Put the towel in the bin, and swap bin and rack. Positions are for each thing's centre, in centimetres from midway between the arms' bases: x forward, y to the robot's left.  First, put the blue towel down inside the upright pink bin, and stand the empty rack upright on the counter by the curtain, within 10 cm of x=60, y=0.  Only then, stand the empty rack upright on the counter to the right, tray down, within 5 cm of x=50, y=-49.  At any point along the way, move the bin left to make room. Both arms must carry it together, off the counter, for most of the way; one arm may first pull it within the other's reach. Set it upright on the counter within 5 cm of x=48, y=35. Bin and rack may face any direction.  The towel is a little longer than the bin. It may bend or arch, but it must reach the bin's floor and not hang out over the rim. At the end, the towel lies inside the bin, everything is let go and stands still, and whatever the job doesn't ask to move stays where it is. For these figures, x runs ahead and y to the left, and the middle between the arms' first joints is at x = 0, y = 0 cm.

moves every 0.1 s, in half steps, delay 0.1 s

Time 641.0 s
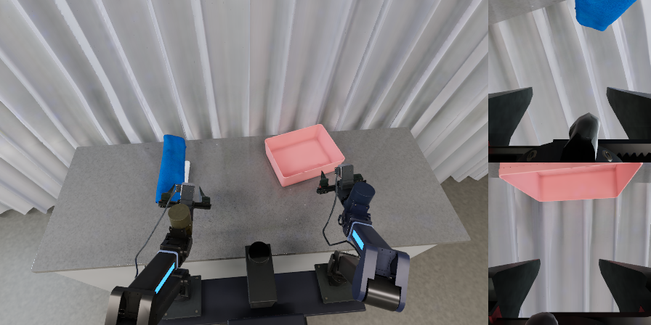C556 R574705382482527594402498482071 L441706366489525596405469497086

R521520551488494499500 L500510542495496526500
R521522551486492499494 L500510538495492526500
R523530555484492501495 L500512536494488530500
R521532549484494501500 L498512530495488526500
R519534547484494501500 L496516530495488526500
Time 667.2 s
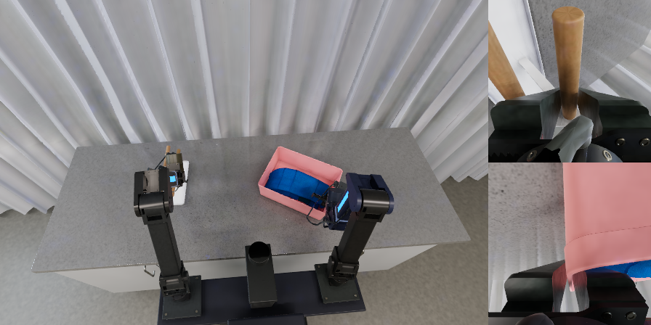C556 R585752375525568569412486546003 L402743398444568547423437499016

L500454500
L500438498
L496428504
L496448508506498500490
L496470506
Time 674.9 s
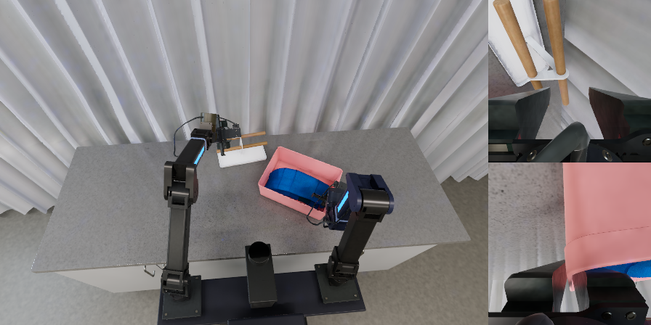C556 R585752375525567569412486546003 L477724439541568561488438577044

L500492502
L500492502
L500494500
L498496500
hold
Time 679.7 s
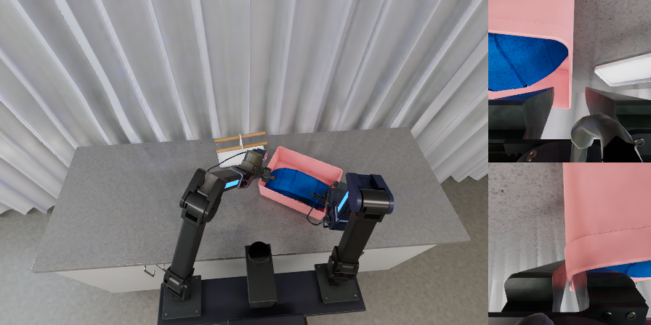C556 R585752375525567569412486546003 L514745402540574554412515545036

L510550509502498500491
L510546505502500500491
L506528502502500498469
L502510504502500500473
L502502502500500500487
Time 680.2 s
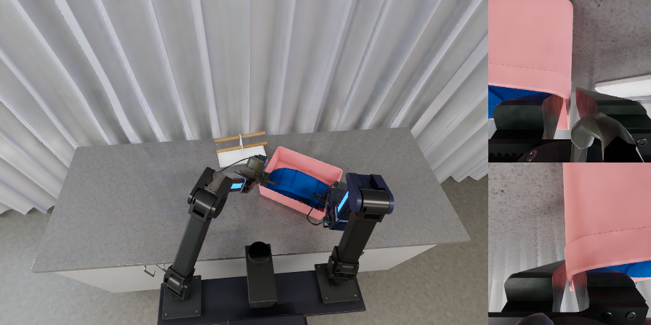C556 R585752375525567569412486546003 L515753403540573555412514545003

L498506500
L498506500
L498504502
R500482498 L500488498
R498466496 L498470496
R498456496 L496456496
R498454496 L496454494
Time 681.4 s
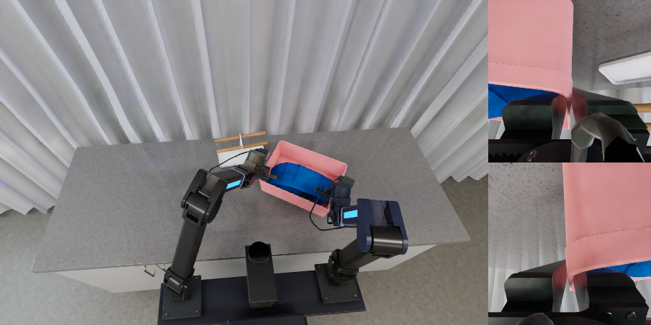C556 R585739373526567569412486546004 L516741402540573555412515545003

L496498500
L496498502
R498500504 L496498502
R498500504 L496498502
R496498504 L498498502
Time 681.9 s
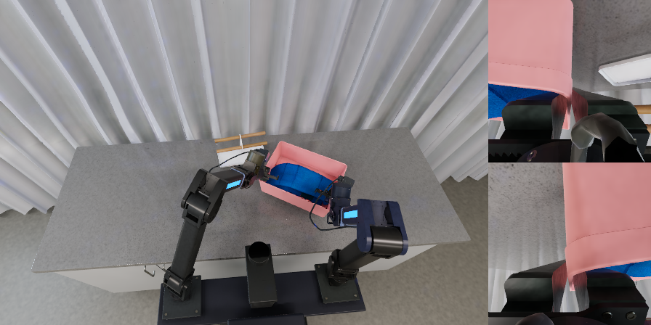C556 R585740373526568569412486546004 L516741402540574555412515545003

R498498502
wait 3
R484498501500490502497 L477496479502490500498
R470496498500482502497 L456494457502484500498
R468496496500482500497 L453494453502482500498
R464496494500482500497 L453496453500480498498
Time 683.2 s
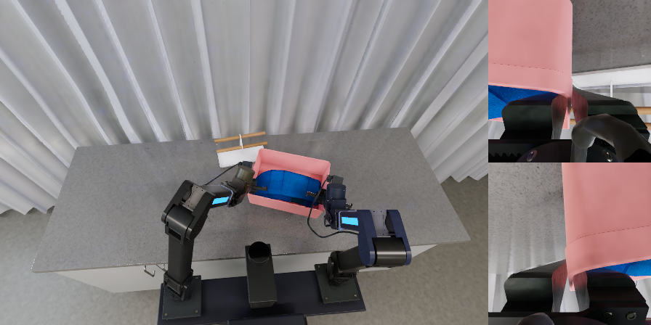C556 R572737373508567573404485525004 L498739385525573563404513523003

R434500502500480500497 L438496456502480498498
R450500503500484500497 L456494471502486496498
R448500503498486500497 L457494474502486496498
R440500505498484500497 L450496471502486496498
R432502506498482500497 L440494465502484496498
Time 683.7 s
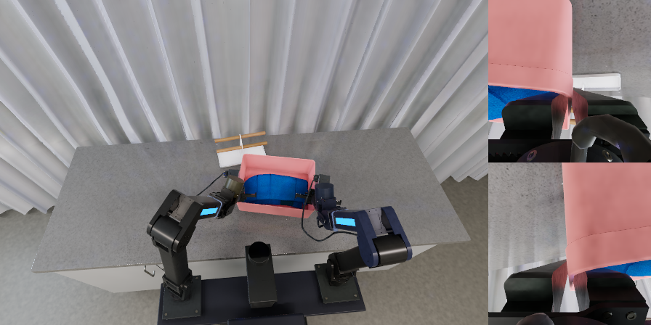C556 R559737374499567574402486511004 L483738376515573566401513509003

R448504503498488500497 L457494474502488496498
R448504503498488500497 L455494477502490496498
R440502505500488500497 L447494475502490496498
R432502506500486500497 L437494472502488496498
R452504505498492500497 L457496480502492496498
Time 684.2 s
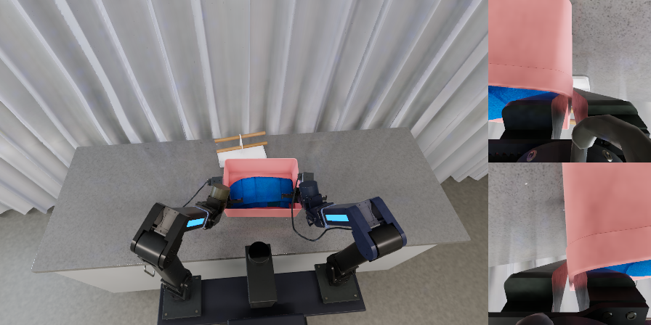C556 R543737376489567573401485499004 L468738368507573568401512497003

R452504505498492500497 L455496481502492496498
R444504505498490500497 L445496477502490496498
R436504506498490498497 L437496472502488496498
R456506506498494498497 L455498479502492496498
R456506506498496498497 L455498479500492496498
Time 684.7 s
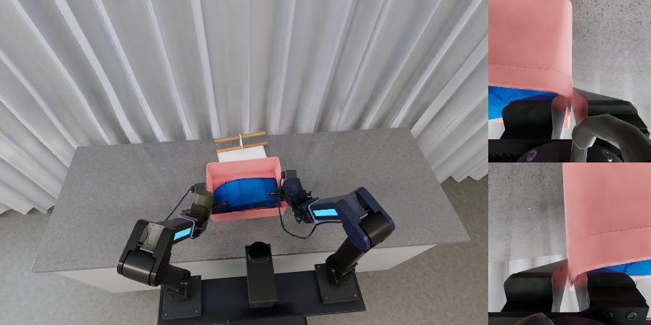C556 R528736378480567572402484488004 L455738363501573568402513487003

R444506505498492498497 L449498477500490496498
R435506508500490496497 L439498473500488498498
R462506504 L461500482500494498498
R462506506498496496497 L461500482502494498498
R447506509498492496497 L453500479502490496498
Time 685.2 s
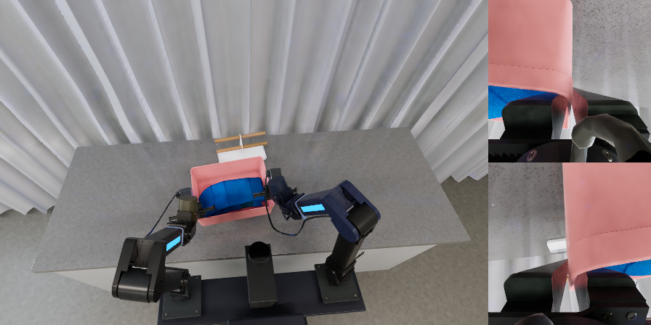C556 R515736380474567569404484479004 L442738358495573568403513479003

R435506510500490496497 L441498475502488498498
R460506506500494496497 L463498484500492498498
R460508508500494496497 L465500484500492498498
R447510513498492496497 L455502481500490496498
R435508516500490494497 L445500479502488496498
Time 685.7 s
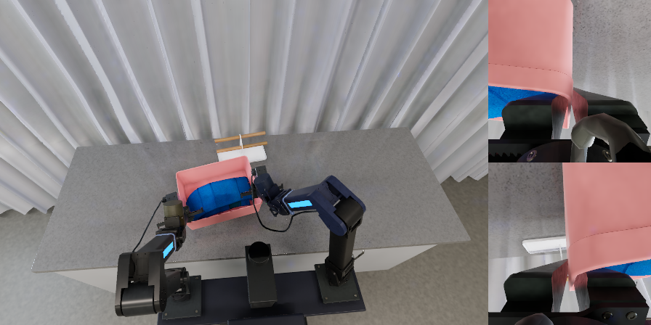C556 R499737382467567566406483469004 L429738353487573567406512469003

R455506514500492494497 L463500486502492496498
R459508518500492494497 L467500490502490496498
R449510523500488494497 L460502492502488496498
R438510527500486496497 L450502491502486498498
R457508522500490496497 L464498494502490498498
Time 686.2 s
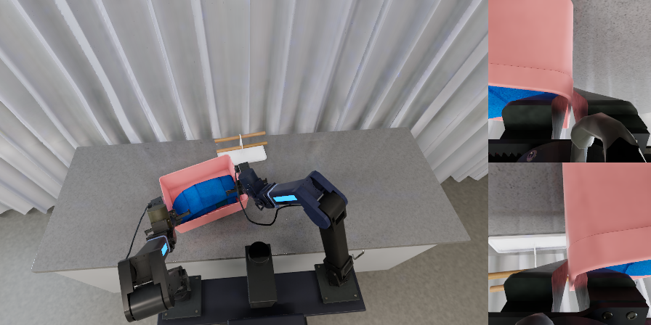C556 R483737386459567562410484459004 L418739349480573565410513458003

R455510521500494496497 L460498506502494498498
R444510527500496496497 L449500517502496498498
R438514531500496496497 L441500525504496498498
R457510524 L457498520
R460512530500498496497 L460500528
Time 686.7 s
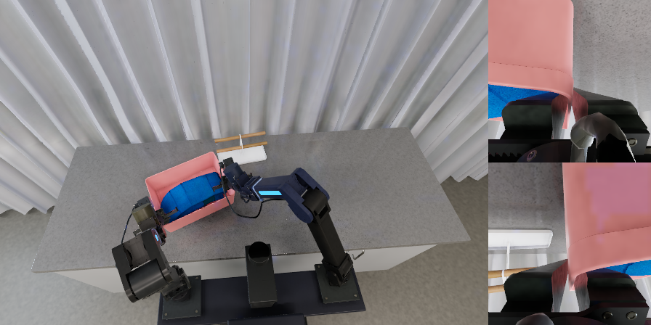C556 R469739392456567559413484454004 L406740351476574563413513452003

R456514542 L456502538504500500498
R447516547500498496497 L449502545
R464514536 L464500536504500500498
R470516538 L468502540
R463520548500498494497 L465506548504500498498
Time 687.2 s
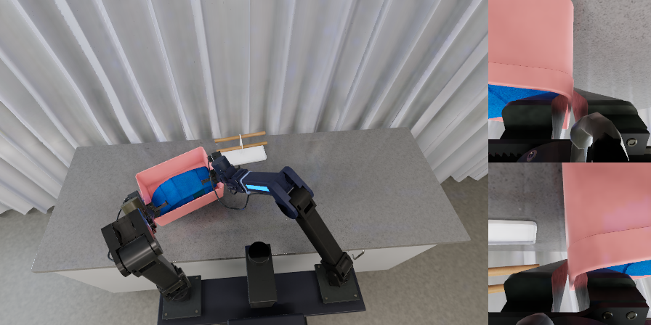C556 R458740401455567559414484452004 L396741359475574563414513450003

R457522556 L461506554504498498498
R472518540 L474504543
R474526541498498494497 L476510539
R469534546498498494497 L472518542504500498498
R476534535 L478516535
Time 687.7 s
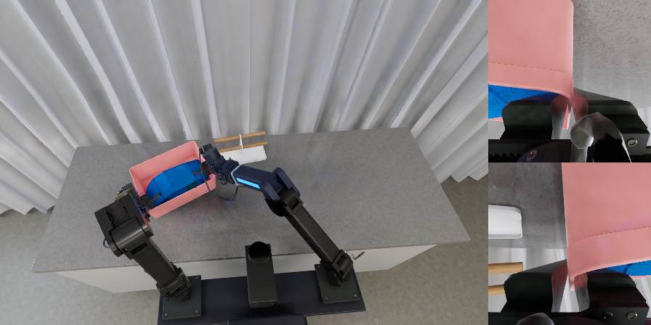C556 R447744413453567558415484450004 L386744369472573562416513447003

R493544516498500494497 L493526520
R504552506 L499536512
R506554502 L501538510
R506546502 L503528510
R506528504 L501510510506502500498
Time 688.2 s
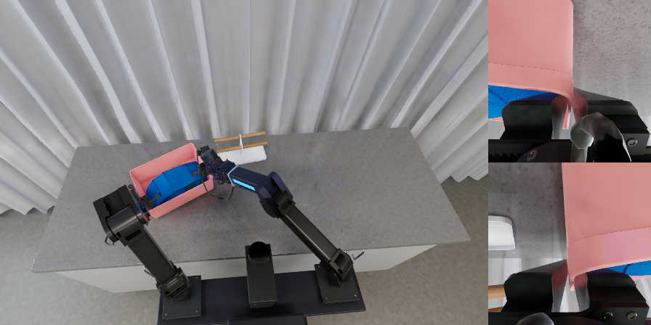C556 R445752415453568557415484449004 L385753370472574561416513447003

R506516502 L504500508506502500498
R508514500500502496523 L506498506504504498524
R508514500500502496523 L506498506504504498524
R512516501500502492516 L508500504502504498517
R522530497497504486500 L508500504
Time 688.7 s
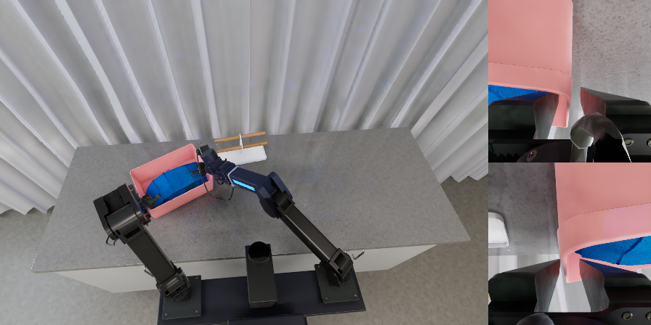C556 R443750416449564558417481448025 L384753371471573562416512447026

R522532497497502486500 L508502504
R516526497499502490500 L508502502
R508518496 L506500502
R506476498 L502468498
R506442496 L502438494
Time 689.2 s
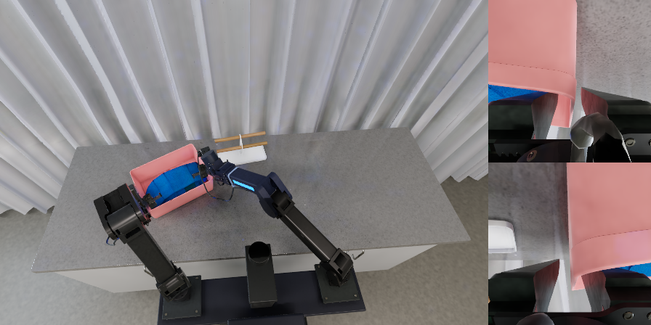C556 R446754415455568557415485450025 L385752371473573563416514448026

R504414496 L500420492
R502404498 L501424488
R502444498 L503456490
R502480498 L502486492
R502502498 L502504494
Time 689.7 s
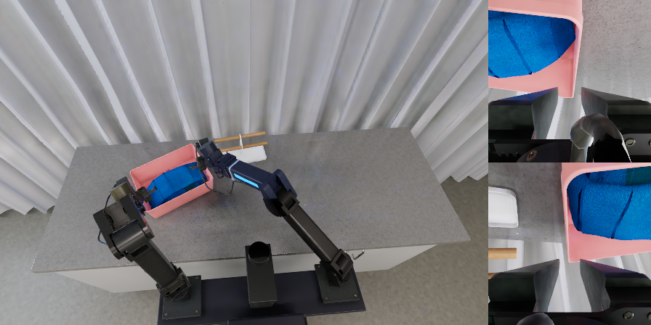C556 R447738415454568558415485450025 L385738370473572564416514448026

R502502498
hold
hold
R500496500
R500496500
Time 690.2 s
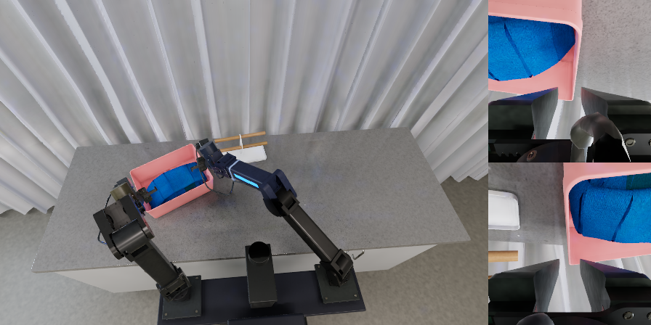C556 R447739414455568557415485450025 L385738370473573563416514448026

R500494502
R498492502
R498494502
hold
hold
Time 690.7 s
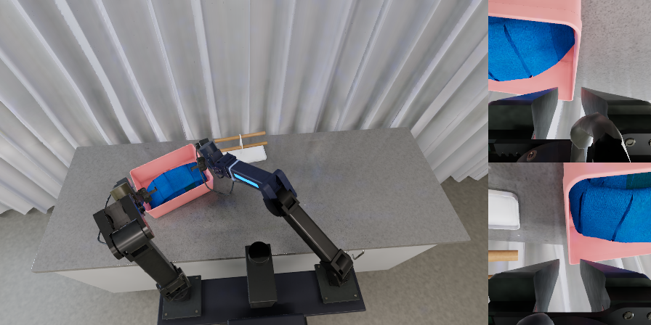C556 R447739415455568557415485450025 L385738370473573563416514448026

hold
R514486503493508510500 L502470496
R530474508487518517500 L502442492
R533466510483522523500 L503424490
R535468514483522523500 L505428488
R532478508483520521500 L509434486
R534476508483522523500 L509434486
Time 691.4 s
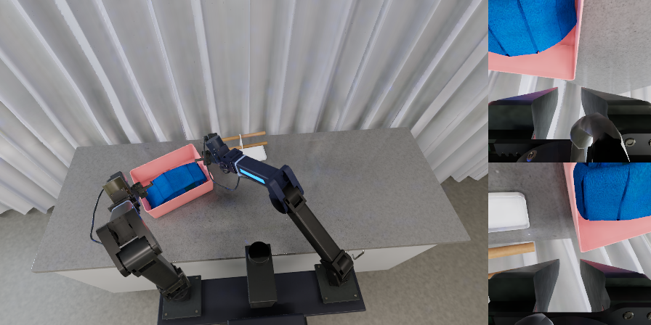C556 R455732417454568558411470465025 L386721368472572564416514448026

R539470510480526527500 L507432486
R545470517478528529500 L505460490
R551476521478530529500 L502488494
R549488523476530529500 L502504496
R545494521476530529500
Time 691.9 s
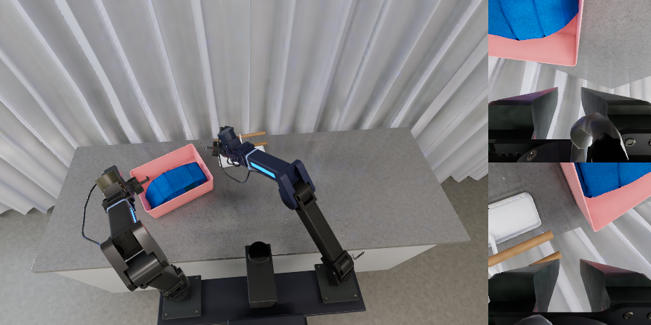C556 R465725421453567558415448490025 L386713366473573563416514448026

R543498522476530529505
R543500524476530529505
R543506526478530531505
R544510529478528529500
R544512531478528529500
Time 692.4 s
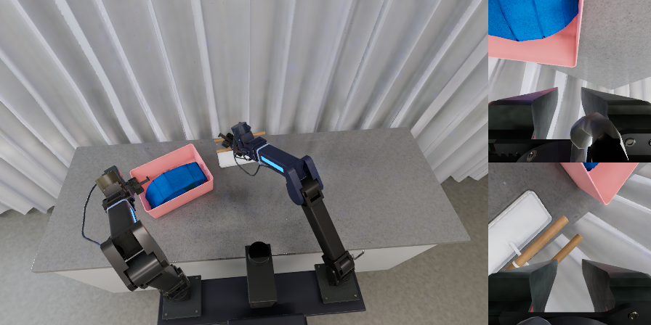C556 R476725427452566558429432519031 L386713366473573563416514448026

R546514531476528529500
R546520531476530529506
R546524529476530529506
R546522529476528529506
R544522529476528529500
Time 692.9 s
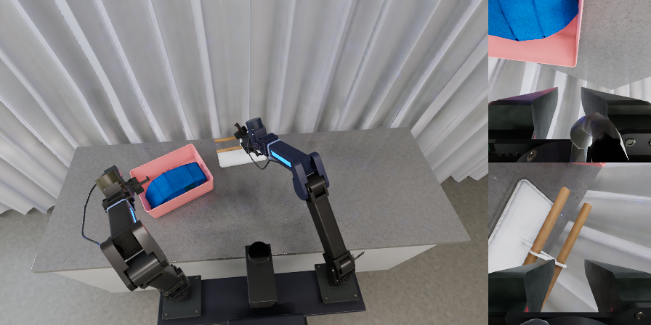C556 R487727435451565559453424544038 L386713366473573563416514448026

R529518518483518519500
R523516515485516515500
R525514517487516515500
R523518513485516515500
R516518507487510513500
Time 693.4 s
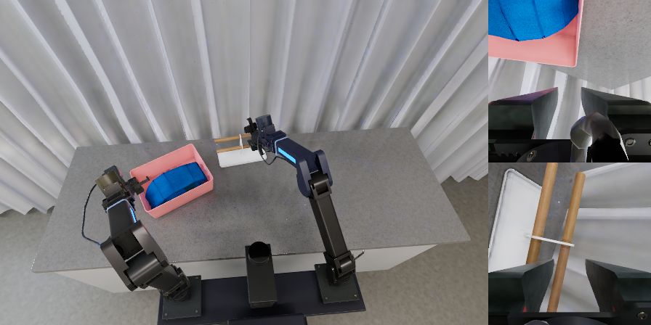C556 R494729440451564560471424558039 L386713366473573563416514448026

R518514509489510509505
R514512507491508510505
R512514505490508507500
R514516505490508507500
R514518505490508507500
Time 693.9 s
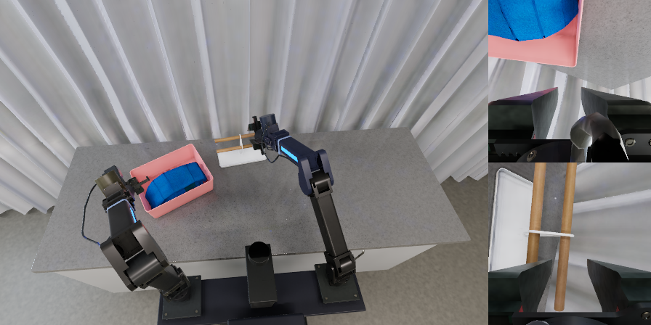C556 R498729443452564560480425563044 L386713366473573563416514448026

R514518505490508507500
R510516501492504506500
R504514498494502502500
R500512496
R500514496
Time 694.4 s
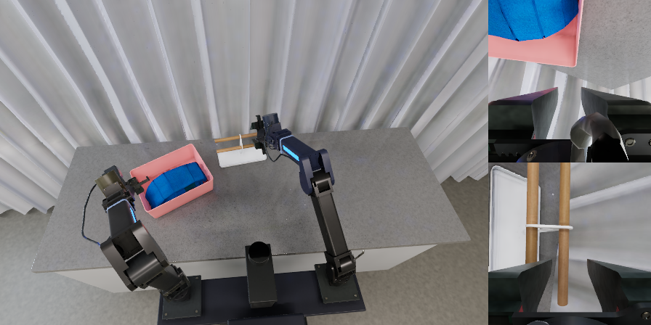C556 R500730444452563560485426566044 L386713366473573563416514448026

R500514494
R500514494
R500512496
R500506498
hold
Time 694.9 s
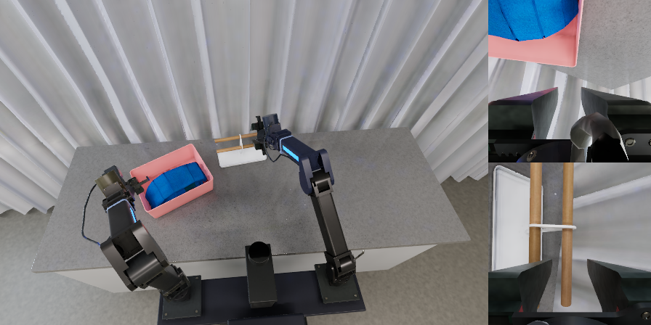C556 R500732444452565559485428567044 L386713366473573563416514448026

hold
hold
R489514511
R479526525
R474540531500502500500
R472544528498504500500
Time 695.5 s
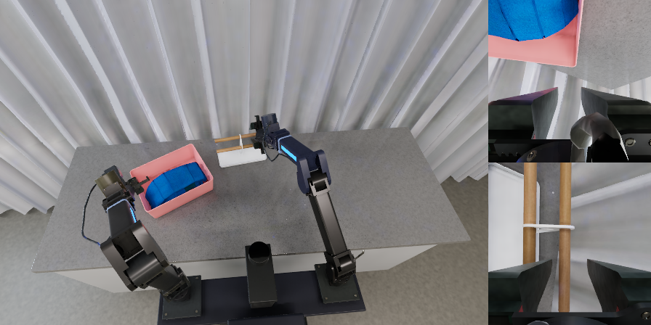C556 R498735448452564560486427567044 L386713366473573563416514448026

R475534525
R483526519
R489522517498502500494
R491522516498502498494
R498518508498502498460
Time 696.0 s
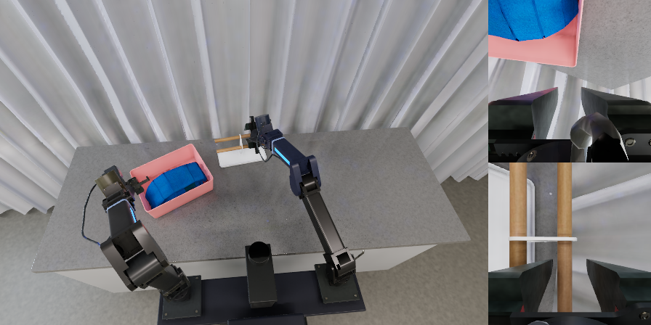C556 R492741454452564560487427567039 L386713366473573563416514448026

R500510502498502498461
R500502500500502498476
R500498502502502498485
R500500502502502498485
R502500502502502498485
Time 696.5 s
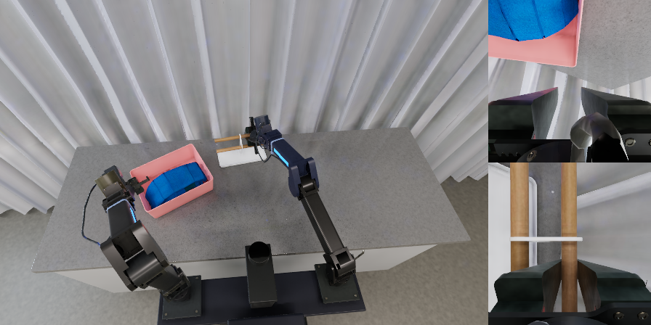C556 R492743454452565559487428568015 L386713366473573563416514448026

R502478500
R502458498
R500440496
R498424498
R492432504506496506490
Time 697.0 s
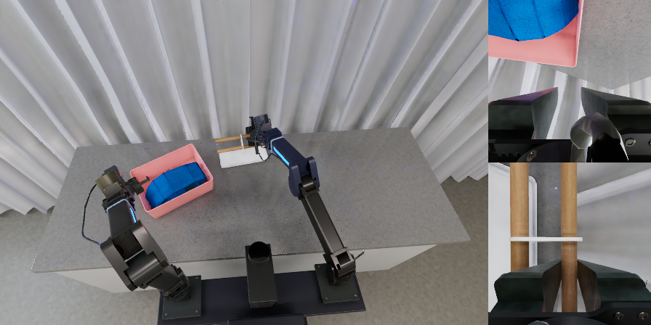C556 R494740452457569558486431571015 L386713366473573563416514448026

R490448507508496508490
R492466508508496506490
R492474506506496506490
R490468507508496506490
R490466507508496506490
